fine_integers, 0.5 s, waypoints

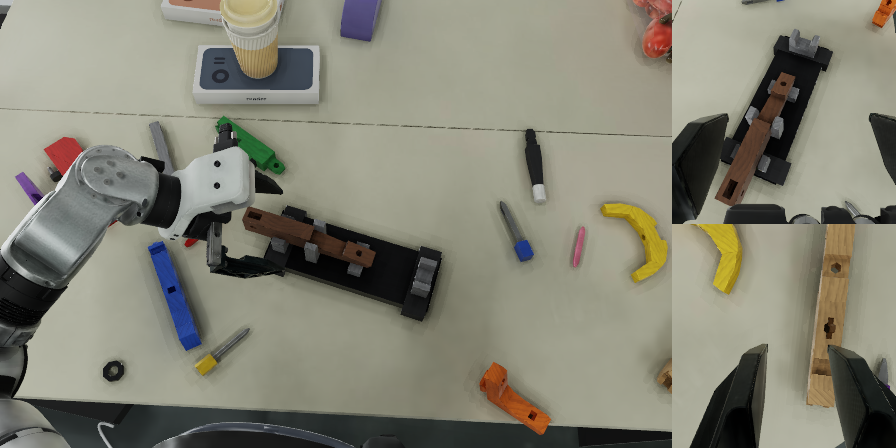R 265 -390 80, 47 -20 -86, -52 -85 -9, 31. L 285 76 158, 16 -79 -60, -98 -19 -1, 81. Camera 62 -18 683, 41 6 -91, 14 -99 0
26457,-39040,8044,28537,-8427,8152,3070,28533,7624,15830,18457,-15223,9316,8120

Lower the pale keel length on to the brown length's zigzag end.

25951,-41210,5589,27601,-9189,7371,3186,28533,7634,15827,18467,-15220,9296,8120
